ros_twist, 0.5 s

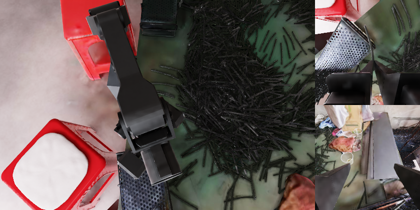R 352 -335 267, 75 -2 -66, -1 -100 1, 86. L 144 34 193, 8 -13 -99, 54 84 -7, 2. Camera 153 -1 747, -2 26 -97, 100 9 0

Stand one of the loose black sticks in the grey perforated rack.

right_twist: {linear: {x: 0.000, y: 0.000, z: 0.000}, angular: {x: 0.00, y: 0.00, z: 0.00}}
right_gripper: {position: 0.086}
left_twist: {linear: {x: -0.030, y: -0.042, z: 0.092}, angular: {x: -0.19, y: -0.48, z: -0.34}}
left_gripper: {position: 0.000}
